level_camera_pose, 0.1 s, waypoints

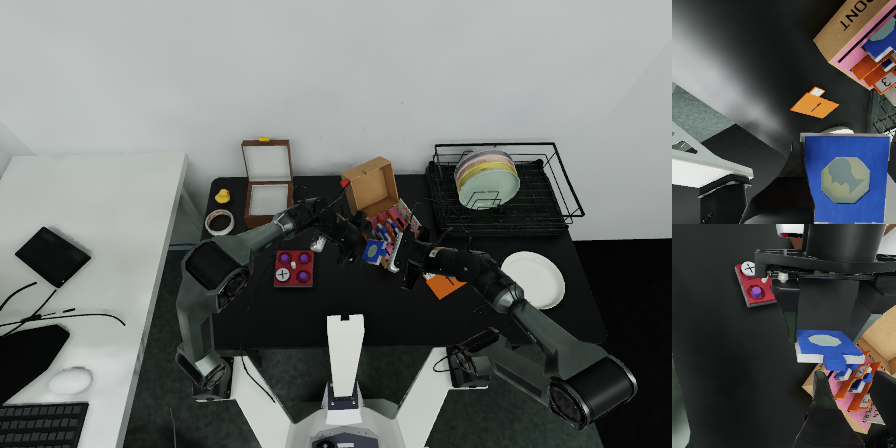R 128 801 392, -54 71 45, 35 -30 89, 31. L 71 861 437, 60 80 -1, 38 -27 88, 61. Camera 1078, -1 86 51, 100 1 0
R532700348446571545535470589031 L518715359560580499538473588061

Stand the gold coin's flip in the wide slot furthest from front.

R531702349445571545535471589031 L518715359560580499538472588051
